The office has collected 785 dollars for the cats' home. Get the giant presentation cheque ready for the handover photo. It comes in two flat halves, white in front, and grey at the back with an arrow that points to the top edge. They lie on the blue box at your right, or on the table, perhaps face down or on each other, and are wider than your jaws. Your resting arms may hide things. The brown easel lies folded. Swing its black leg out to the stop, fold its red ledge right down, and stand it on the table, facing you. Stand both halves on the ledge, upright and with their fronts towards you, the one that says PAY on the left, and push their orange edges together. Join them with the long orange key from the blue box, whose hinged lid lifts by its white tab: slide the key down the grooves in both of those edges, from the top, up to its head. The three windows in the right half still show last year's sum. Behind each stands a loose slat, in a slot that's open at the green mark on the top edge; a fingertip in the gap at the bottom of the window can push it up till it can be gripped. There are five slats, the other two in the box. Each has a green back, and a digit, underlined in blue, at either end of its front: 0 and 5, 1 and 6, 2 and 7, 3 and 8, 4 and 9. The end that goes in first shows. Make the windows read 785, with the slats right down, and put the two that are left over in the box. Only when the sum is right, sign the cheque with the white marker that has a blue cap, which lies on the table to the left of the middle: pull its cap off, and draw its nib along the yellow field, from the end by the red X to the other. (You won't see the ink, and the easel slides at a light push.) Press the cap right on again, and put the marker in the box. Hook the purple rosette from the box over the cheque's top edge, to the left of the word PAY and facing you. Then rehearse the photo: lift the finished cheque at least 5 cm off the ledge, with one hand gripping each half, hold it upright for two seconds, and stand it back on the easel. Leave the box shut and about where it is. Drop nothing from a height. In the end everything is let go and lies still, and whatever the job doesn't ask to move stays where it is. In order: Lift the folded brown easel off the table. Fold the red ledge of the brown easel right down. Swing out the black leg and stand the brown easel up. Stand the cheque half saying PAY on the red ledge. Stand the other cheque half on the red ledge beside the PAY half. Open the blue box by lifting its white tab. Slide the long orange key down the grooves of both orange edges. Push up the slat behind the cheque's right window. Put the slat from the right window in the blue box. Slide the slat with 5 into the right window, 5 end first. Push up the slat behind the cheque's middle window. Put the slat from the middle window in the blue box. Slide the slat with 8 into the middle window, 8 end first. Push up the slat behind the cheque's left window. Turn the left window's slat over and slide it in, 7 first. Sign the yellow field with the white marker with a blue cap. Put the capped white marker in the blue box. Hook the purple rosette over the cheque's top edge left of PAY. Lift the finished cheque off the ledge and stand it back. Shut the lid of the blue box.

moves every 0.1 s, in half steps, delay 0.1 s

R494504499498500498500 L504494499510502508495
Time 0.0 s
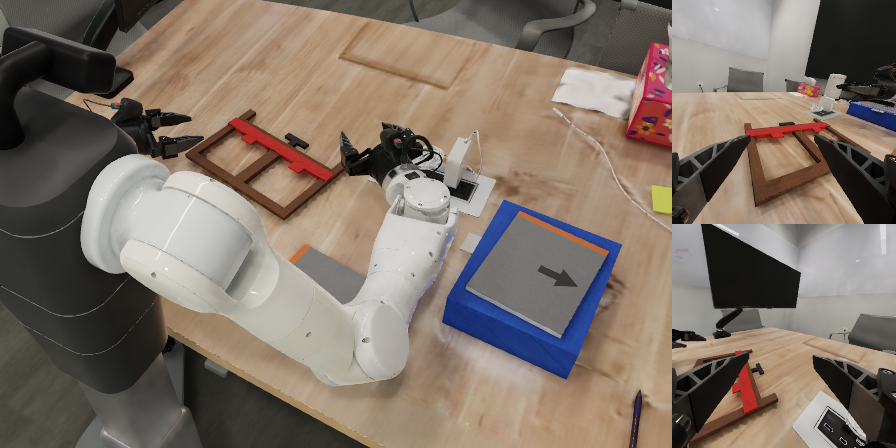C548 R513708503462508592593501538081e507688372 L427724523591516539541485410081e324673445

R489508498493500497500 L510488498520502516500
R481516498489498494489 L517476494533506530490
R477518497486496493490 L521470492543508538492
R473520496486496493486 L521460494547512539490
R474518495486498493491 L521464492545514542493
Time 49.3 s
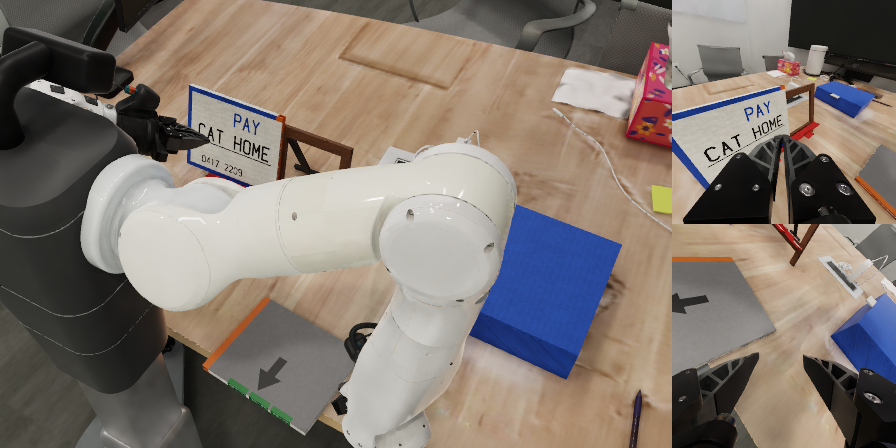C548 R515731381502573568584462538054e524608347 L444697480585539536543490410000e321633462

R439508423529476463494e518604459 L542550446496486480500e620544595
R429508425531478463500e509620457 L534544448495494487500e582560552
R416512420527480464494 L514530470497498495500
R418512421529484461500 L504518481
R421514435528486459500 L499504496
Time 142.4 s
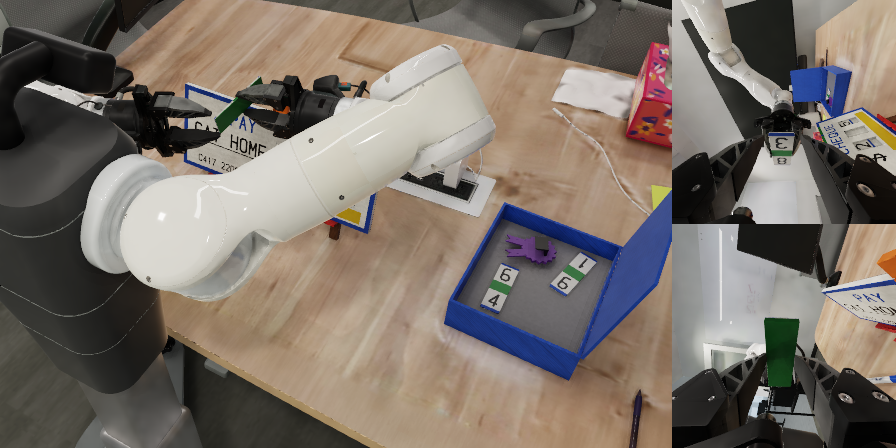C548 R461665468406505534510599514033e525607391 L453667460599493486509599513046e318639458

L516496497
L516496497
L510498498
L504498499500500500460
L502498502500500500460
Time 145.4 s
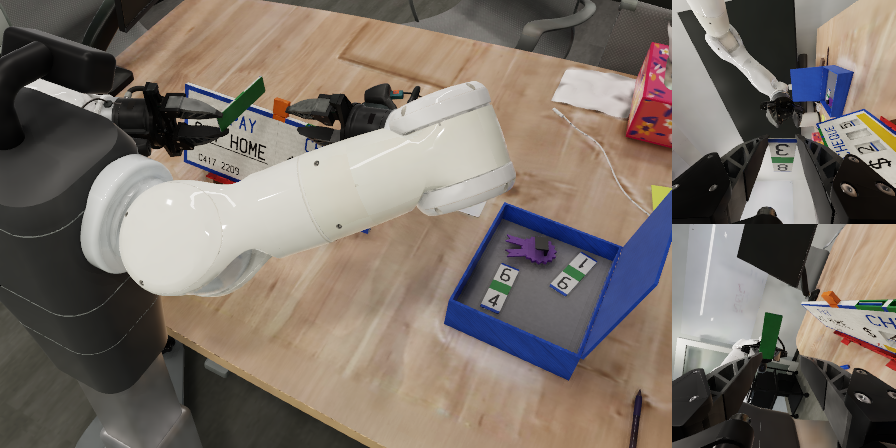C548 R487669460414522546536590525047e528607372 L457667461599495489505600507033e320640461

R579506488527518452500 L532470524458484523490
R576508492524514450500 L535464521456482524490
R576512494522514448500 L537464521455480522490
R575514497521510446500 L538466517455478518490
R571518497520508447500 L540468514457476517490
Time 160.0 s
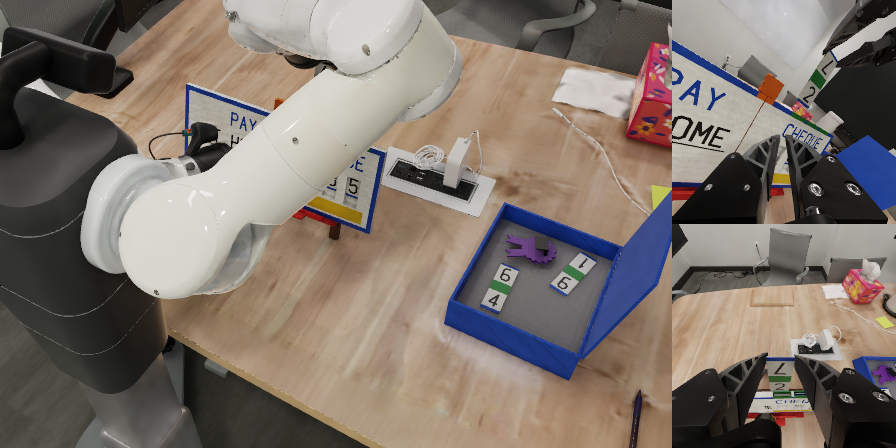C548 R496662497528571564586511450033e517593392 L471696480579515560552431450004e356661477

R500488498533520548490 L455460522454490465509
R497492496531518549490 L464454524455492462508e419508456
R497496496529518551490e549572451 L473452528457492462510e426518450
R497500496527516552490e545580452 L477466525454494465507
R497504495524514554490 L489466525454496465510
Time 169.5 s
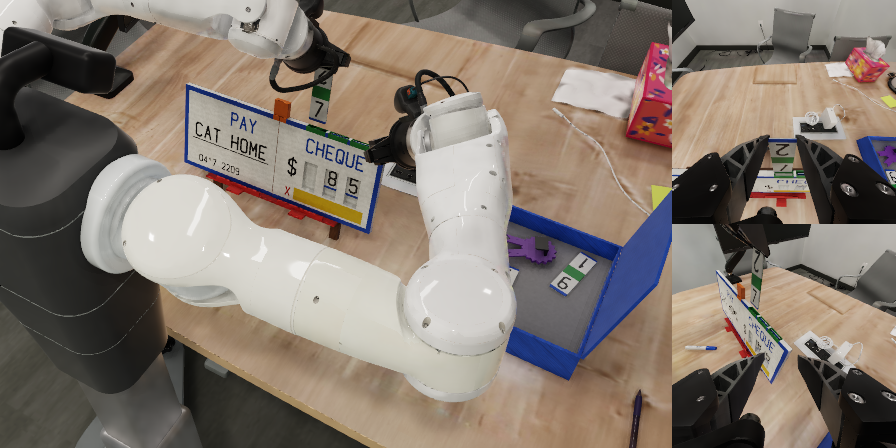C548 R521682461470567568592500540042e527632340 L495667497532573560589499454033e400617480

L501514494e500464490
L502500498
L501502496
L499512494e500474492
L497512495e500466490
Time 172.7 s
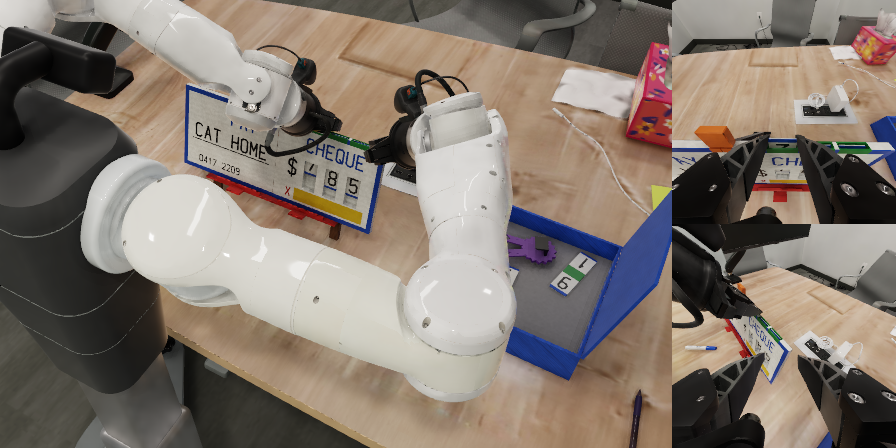C548 R521682461470567568592500540042e527632340 L492692489532573560589499454034e405612476

L500500500500500500510
hold
hold
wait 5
L491476488
L485454477
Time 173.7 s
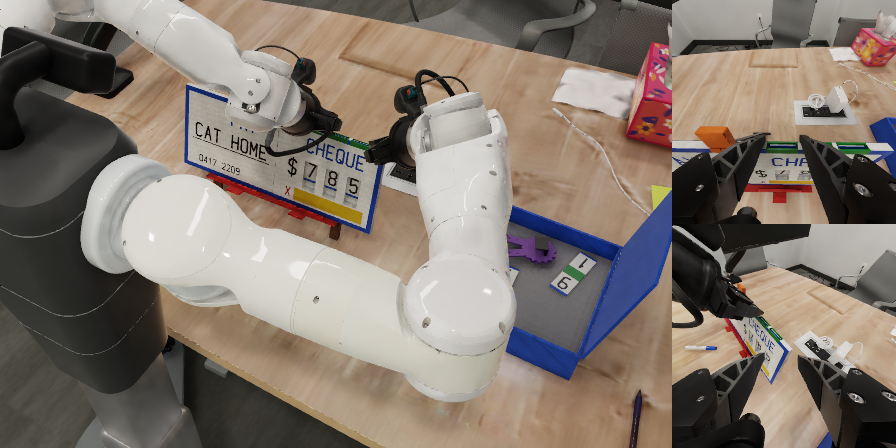C548 R521682461470567568592500540042e527632340 L491691488532573560589499454043e403612477

L452486465498516500500
L416534458496528503500
L394570461495530507500
L397576464495530505500
L394580463496528503495
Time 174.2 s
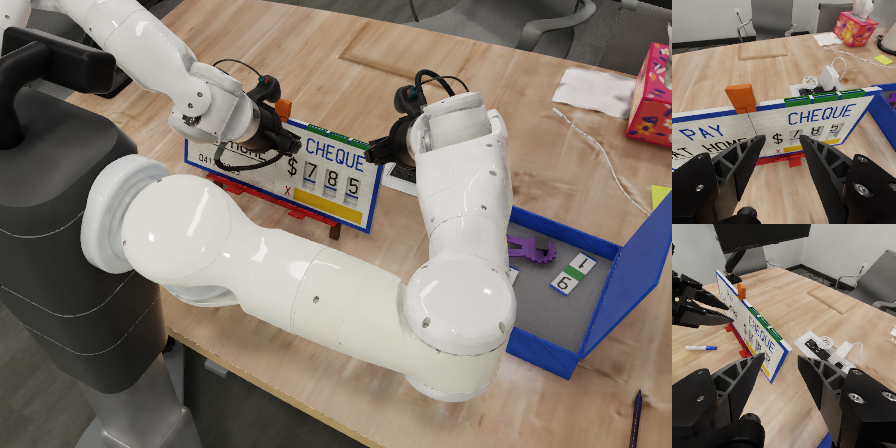C548 R521682461470567568592500540042e527632340 L474699478543575550576501435043e390610480

L394580461496528503495
L391578457495528505500
L389572458496528503500
L389568458496528501500e420528509
L387568458496526501500e421530504
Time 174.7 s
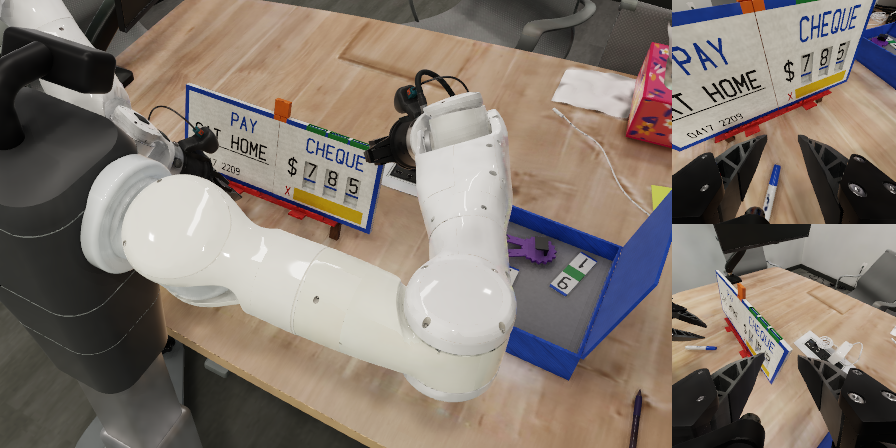C548 R521682461470567568592500540042e527632340 L445719466555576534551501414039e372615484

L394564461496522501500
L404558463498520500500
L429542472498514500500
L448532478496510503500
L478514490
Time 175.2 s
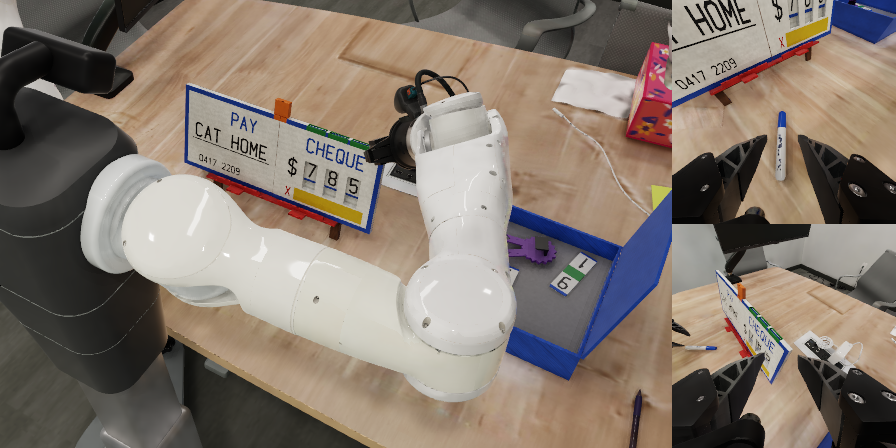C548 R521682461470567568592500540042e527632340 L427730459559577524538500408039e363618484

L492504500
Le490506500
Le490506500
hold
hold
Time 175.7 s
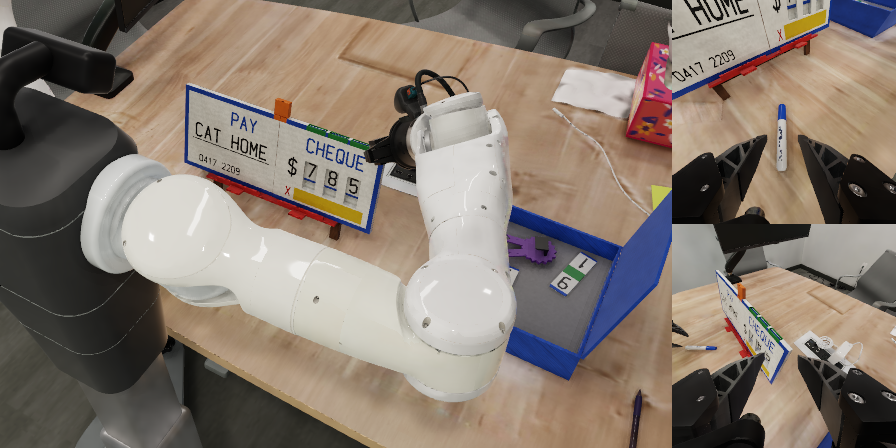C548 R521682461470567568592500540042e527632340 L426731459559577524538500407039e362620484

hold
L500516500
L500532502500498500500
L498542502
L500540498
L500534498
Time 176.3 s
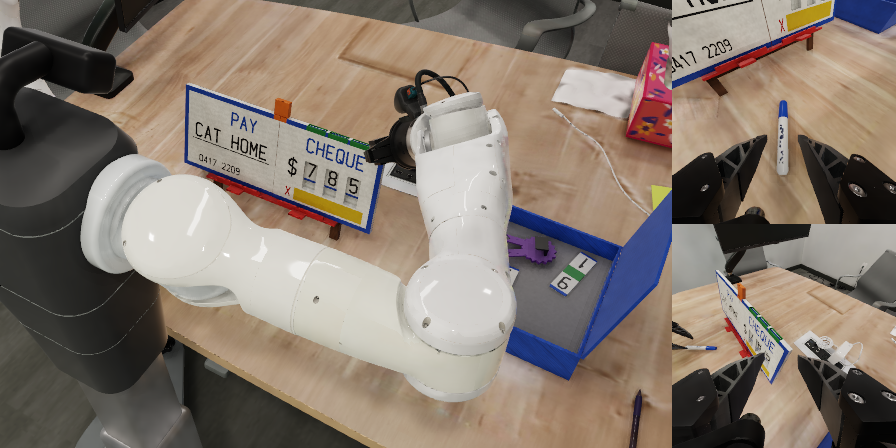C548 R521682461470567568592500540042e527632340 L426737460559577525539500408039e363625485

L500526500
L500518500
L502514500500498498492
L504514497500498498492
L502516498
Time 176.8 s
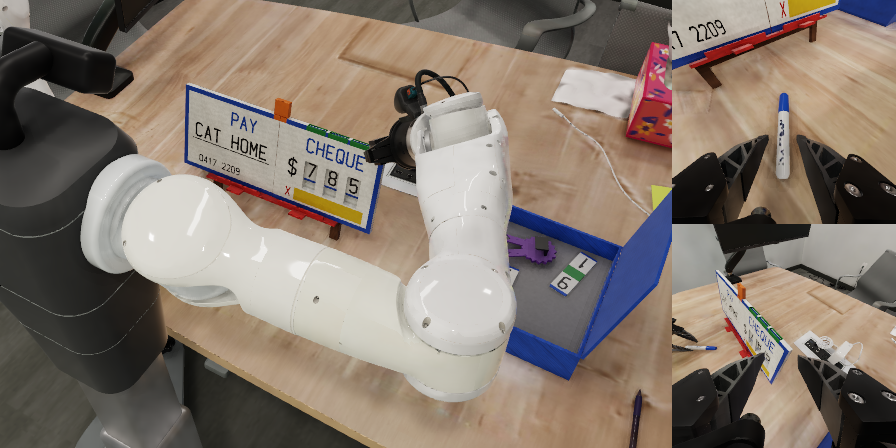C548 R521682461470567568592500540042e527632340 L427742460559576525540500408032e365630486

L502516500
L502516502
L502510500
L502504498
hold
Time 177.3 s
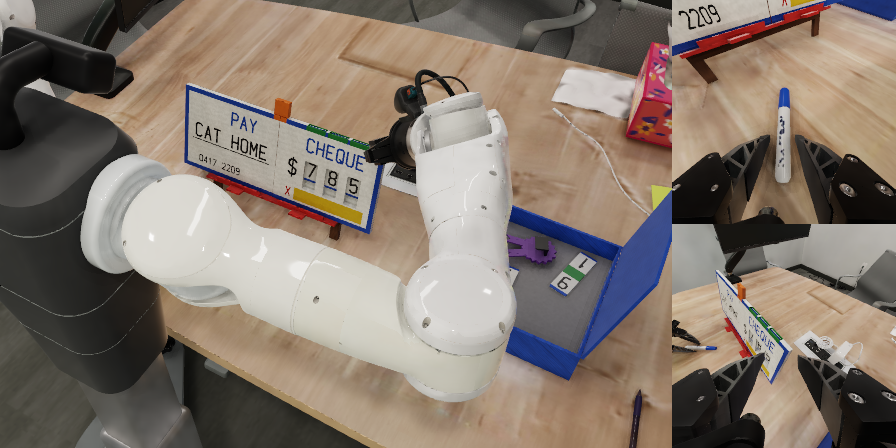C548 R521683461470567568592500540042e527632340 L427745460559577525540500408032e366633486

hold
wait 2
L500500500500500500468
L500500500500500500468
L500500500500500500482
L500500500500500500484
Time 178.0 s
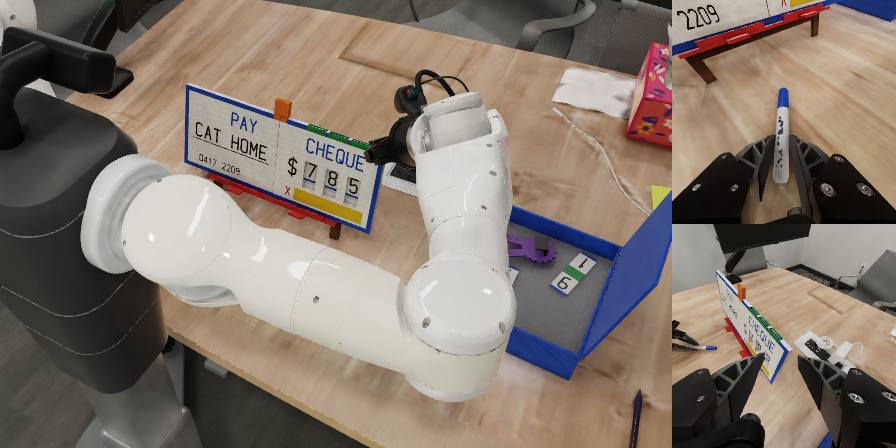C548 R521683461470567568592500540042e528631341 L427745460559576525540500408016e366632486

L500500500500500500484
L500500500500500500484
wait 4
R474504501497490496500 L502484502
R447506503495478495500 L507466503
R407510505492462491500 L518438508500508502490
R383512506490452490500 L528418517501516504490
R368514505490446492500 L547404529502532502490
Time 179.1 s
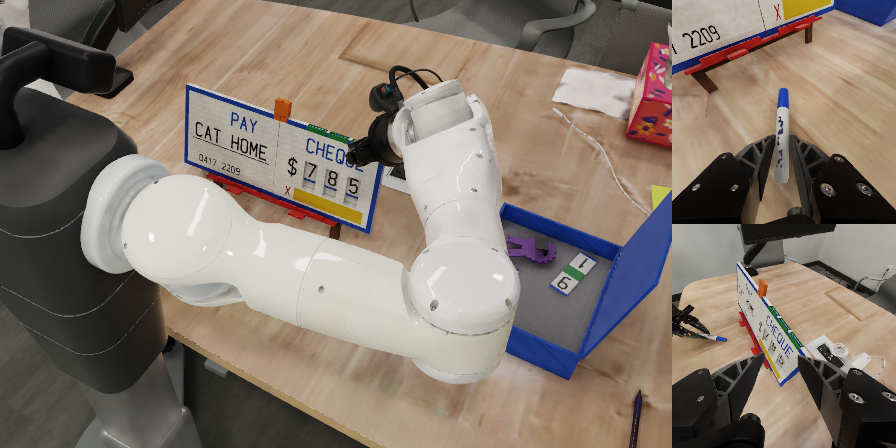C548 R506684461459572556580498560042e530629348 L430736460558579520534499406016e365621484

R370514505490444492500 L559404537502546502490e471376461
R382516502492450493495 L563404546506550501490e476390454
R390514503495454497495 L564404550505548497490
R418512501496466499500e500468569 L560408545505548497490
R443508502498476498500e497472554 L558410543505550495490
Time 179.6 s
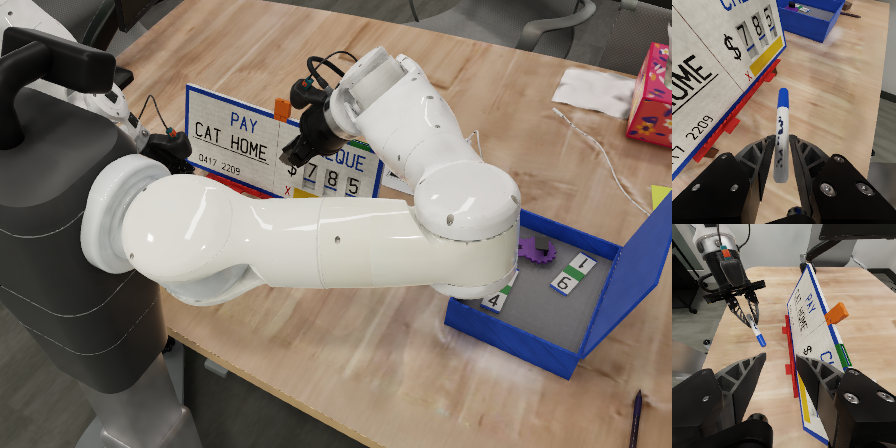C548 R477688462443576532549500587037e532622365 L444714465560579491489497401016e361598476

R476502503500488498500 L553420538505546493490
R492500502 L549430537505542493490
L536448525503530495490
L526464519501520496490e504502501
L512484508500510498490e497506505
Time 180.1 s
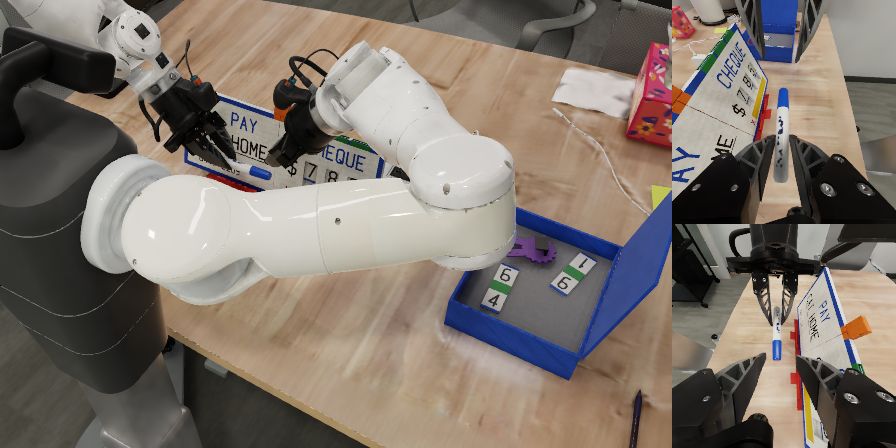C548 R475688462442576529545500590037e532619370 L454698471558576471456499410016e364591472

L504496507
hold
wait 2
R490518502
R483532506500502502500
R480536502
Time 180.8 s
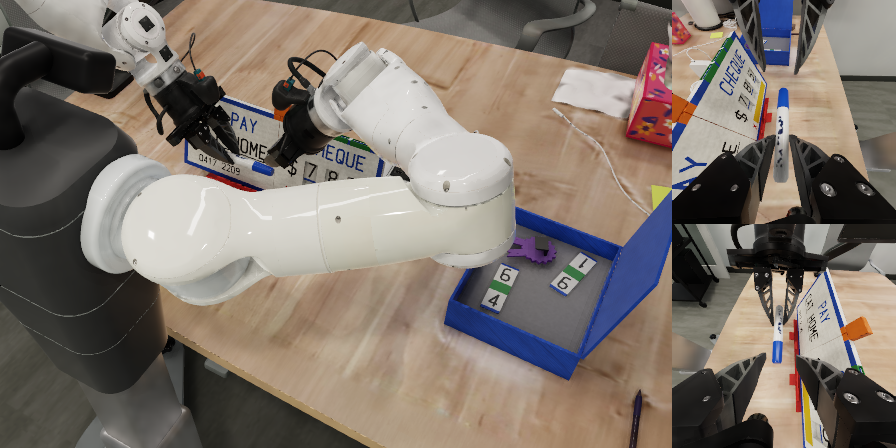C548 R473691464442576530545499589037e532620372 L455697472558576471456499410016e364592473

R482528500
R484522501498500500493
R486518503498500500493
R488516502e497488515
R490514502e497486515
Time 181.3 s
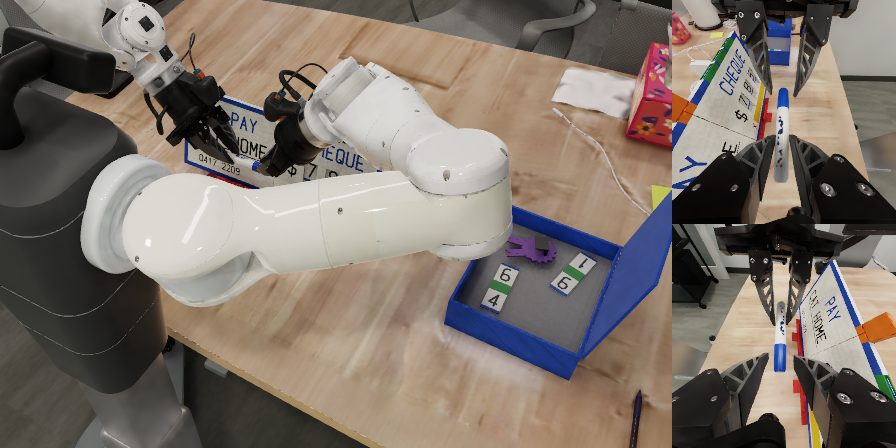C548 R469696464442576529545500589031e532621375 L455697472558576471456499410016e364592473

R495512503
R493510504
R495510503
R496506501500500500469
R498502500500500500469
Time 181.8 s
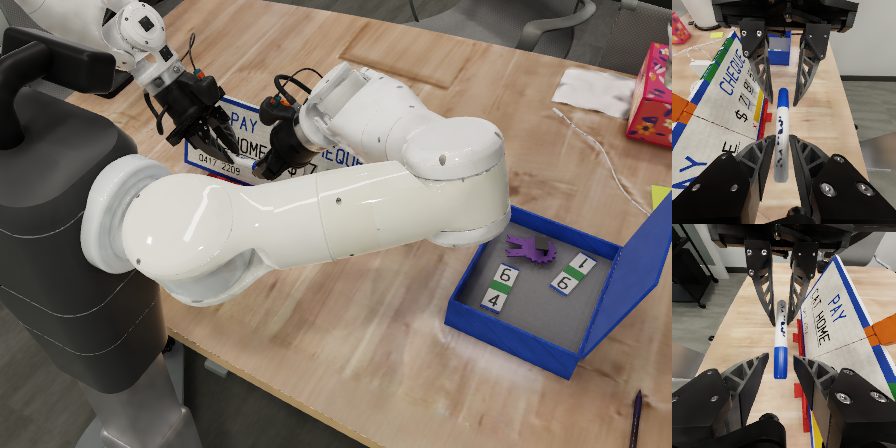C548 R468698465442576529545500589017e531619378 L455697472558576471456499410016e364592473

R500502500500500500484
R500502500500500500485
R500502500500500500485
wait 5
R505500497 L495500503
R511500494 L489500506
R517500492 L485500507
R520504490 L480502512
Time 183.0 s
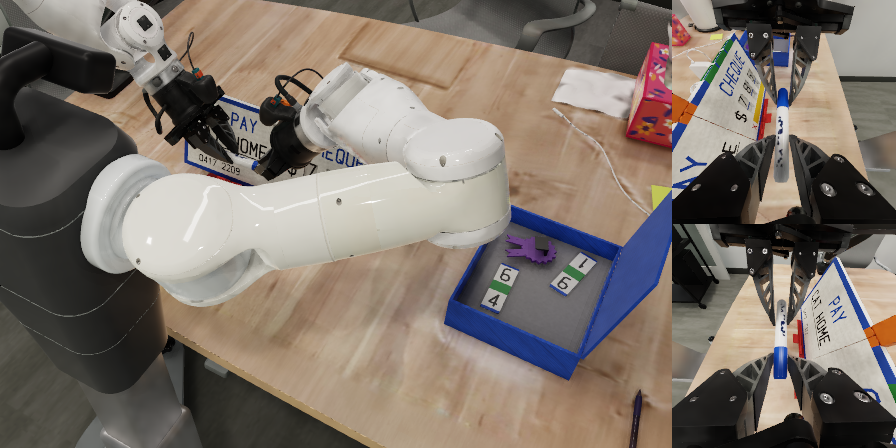C548 R469698464442576529545500589017e532620377 L453697472558576471456499410017e363592473

R515502493 L486502509
R509498496 L493498506
R504498497 L496498503
Re498490500
Re498490500
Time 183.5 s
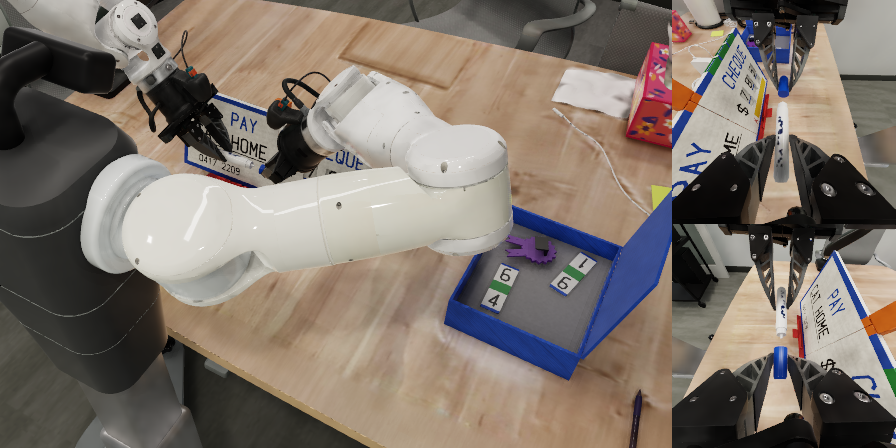C548 R471699463442576529546500589017e532620376 L451697473558576471456499410017e361592472

hold
hold
hold
R505478515 L501510496499488504490
R510460529 L504518491498478509490
R514432556 L504530481495462513490
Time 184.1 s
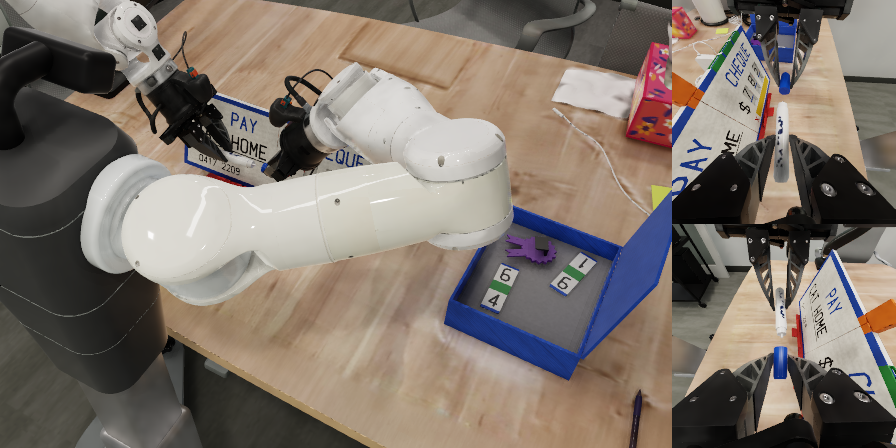C548 R473695465442576529546501589017e531617379 L451699474558578476465498406017e362592473

R519414574 L508536472491452514490
R522428597 L508546468489448515490
R517448611502502498490 L512546471490448512490
R508476607 L516548470490448512490e533540530
R502492600502502498490 L523548473490448510490e541548532
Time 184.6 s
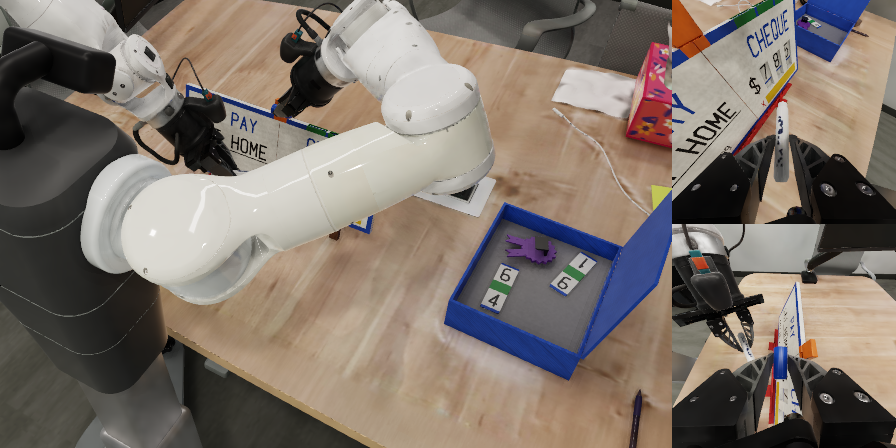C548 R477680491443576530546500589017e525612394 L456709470556583502521489403017e369598476

R499502574 L529550473489448504490
R497500552e470494551 L532550475491448504490
R499500527e481490528 L534552475490448502490
R504500507 L538550478492446500490
L534550477493452497490
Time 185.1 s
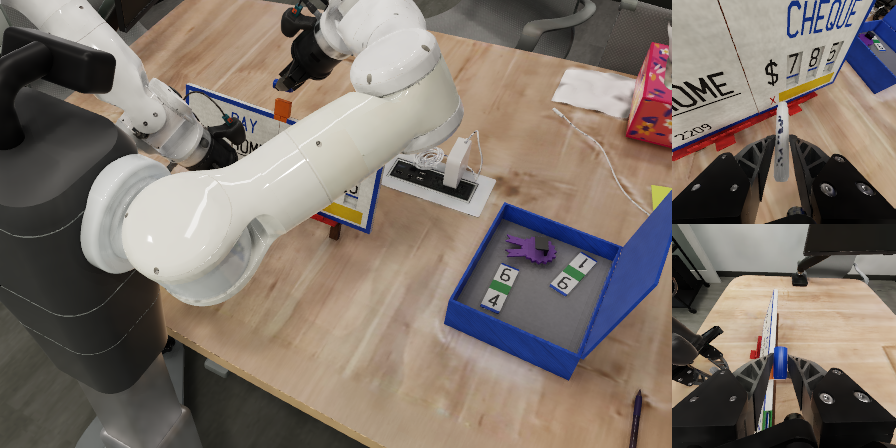C548 R477680500443577530546500589017e520611405 L464719469550584523563483424017e382610482

L534546475495458497490e565578509
L524536479496470499490e546564505
L518528480495480497490
L508516490498490498490
L502508491
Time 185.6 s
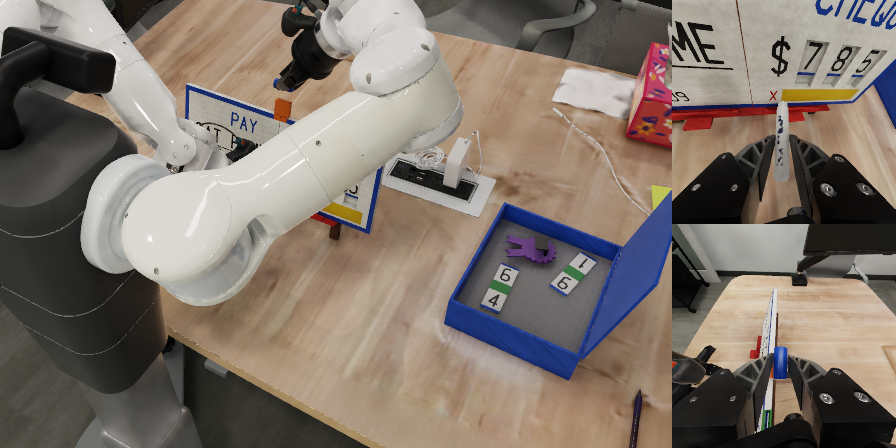C548 R477680500443577530546499589017e520611405 L470726466545583533580479443017e393622483

L501500496
L501500496
L501500496
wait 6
R496514499 L502502502
R493528497 L503500504
R495530495 L504500507
R497524495 L504498511
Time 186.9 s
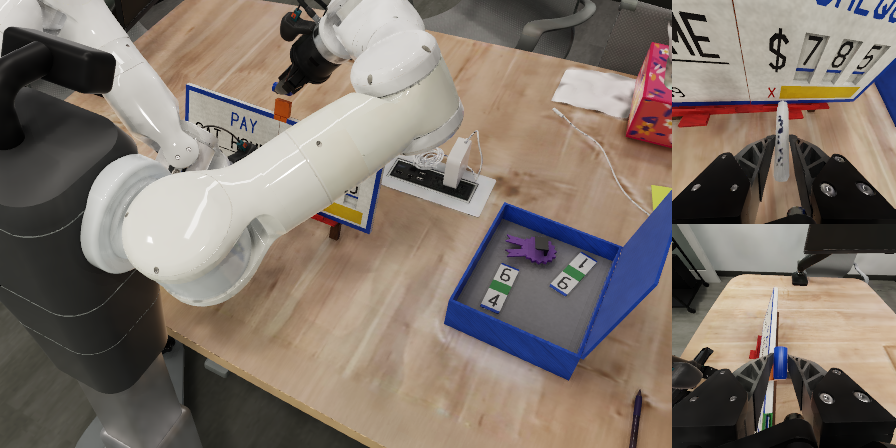C548 R476684499443576530546500589017e520611405 L470726466545583533580479443017e393623483

R499514496 L505498513
R499510496e495492505 L505498515
R502508498e493490506 L505498513
R502506498 L504498511
R500506498 L504498509
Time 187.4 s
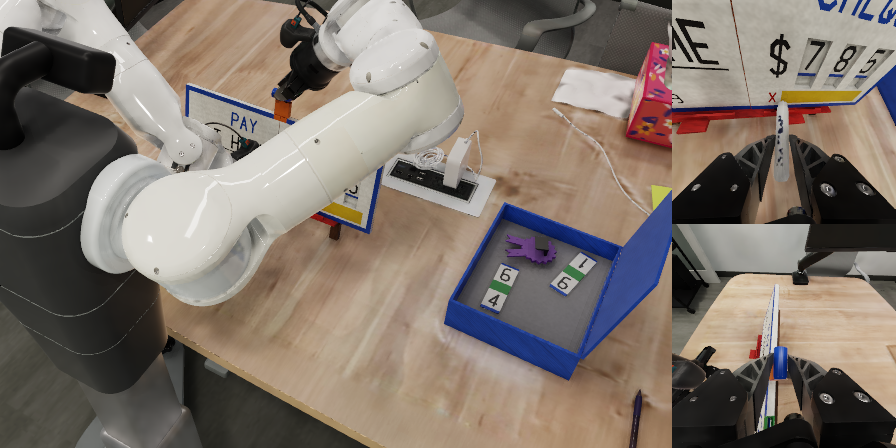C548 R476685499443576531547499588017e520611405 L471726468545583533580480443017e393623483

R500506498 L504498507
R500506498 L503498505
R500506498 L503498505
R500506498 L501498504
R500506498 L501498504
R500506498 L501498504
R500506498 L501498506
R500506498 L501498504
R500506498 L501498504
R500506498 L501500504
R500506498
R500506498
R500506498
R500506498
R500506498
R500506498
R500506498 L506498499
R500506498 L511498496
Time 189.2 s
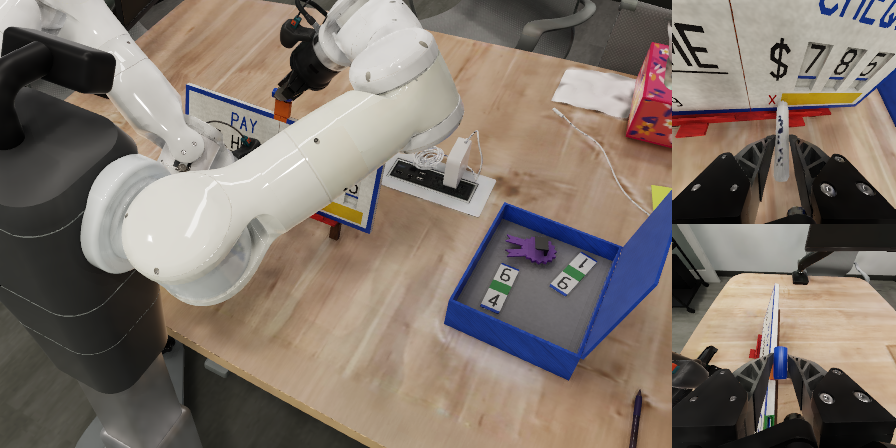C548 R476685499443576531547499588017e519611405 L471726468545583533580479443017e393623483

R500506498 L521498492
R500506498 L528498486
R500506498 L531498483
R498506498 L530498479
R498506498 L528498480
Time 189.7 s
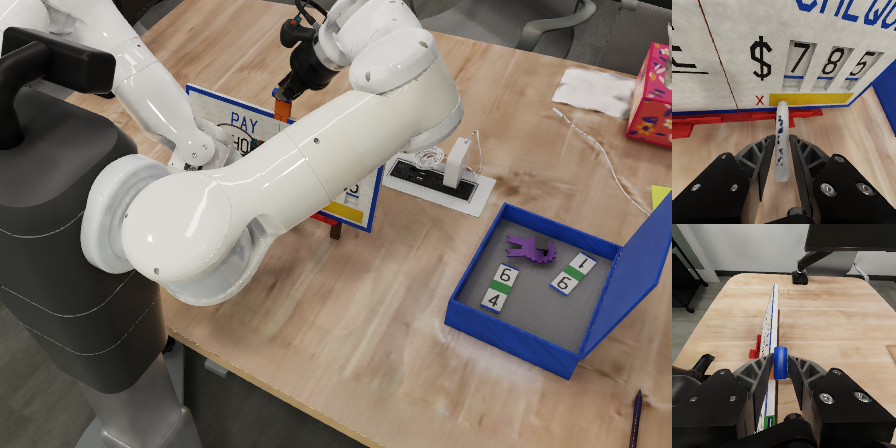C548 R476685499443576531547499588017e519611405 L477726466545583533580479444017e398624482

R500506498 L528498480
R499506496 L529502482
R499506496 L531504483
R499506496 L531502483
R499506496 L529498482
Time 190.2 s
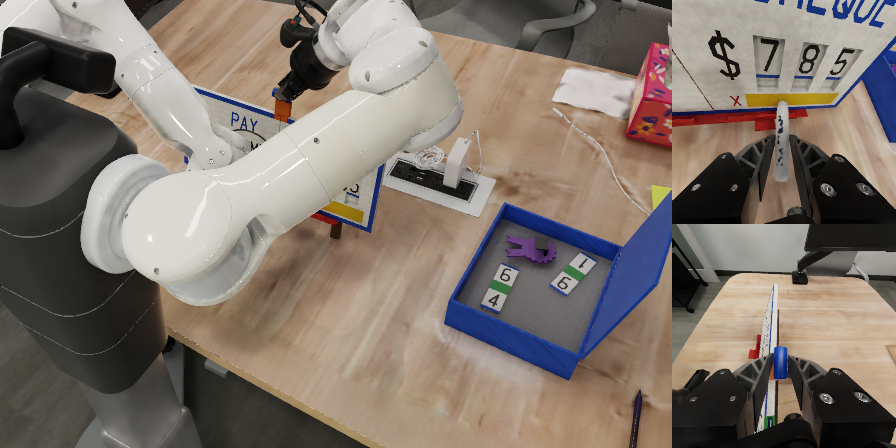C548 R476685499443576531547499588017e519611405 L484726463545583533580479444017e404626480

R499506496 L528498480e519516492
R499506496 L528500478e519518492
R499506496 L528502478
R499506496 L528500478
R499506496 L526500478
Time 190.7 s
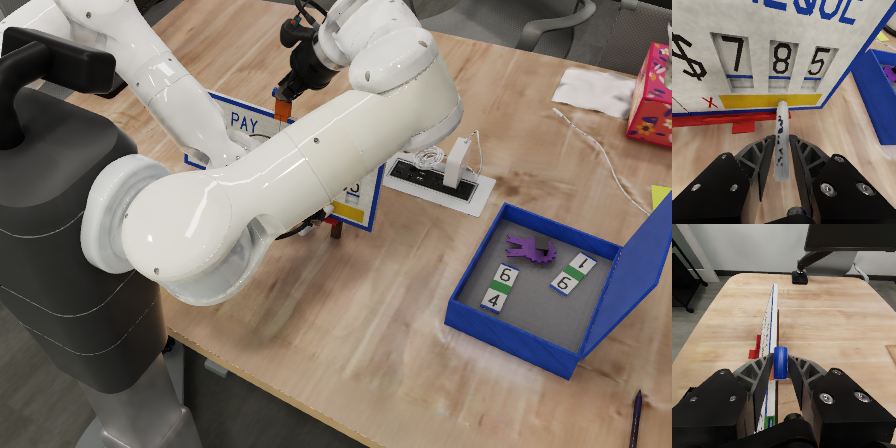C548 R476685500443576531547499588017e519611405 L491725459545583534580479444017e409629477

R499506496 L528502478
R499506496 L528502478
R499506496 L528502478
R499506496 L525500481
R499506496 L521500481
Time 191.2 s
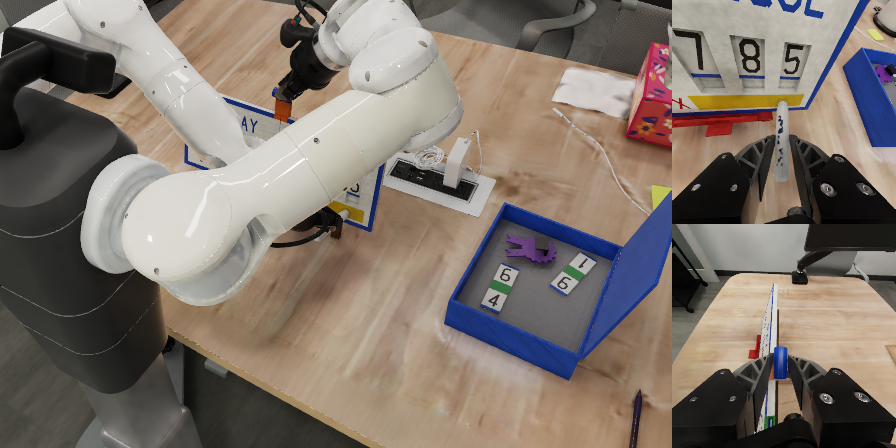C548 R476685500443576531547499588017e519611405 L498725456545583534580479444017e414631474

R499506496 L517500484
R499506496 L510502490
R499506496 L511504494
R499506496 L513504493
R499506496 L514500491
